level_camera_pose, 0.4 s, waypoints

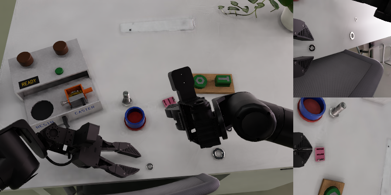R 80 704 333, -20 84 50, 93 0 37, 1. L -35 721 171, 82 57 -7, -9 1 -100, 35. Camera 767, 0 88 47, 100 0 0
R520676333480584550593500537001 L491680293582557493491501400035

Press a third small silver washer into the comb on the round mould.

R518677341480584551593500537000 L498685293582557493491501400035
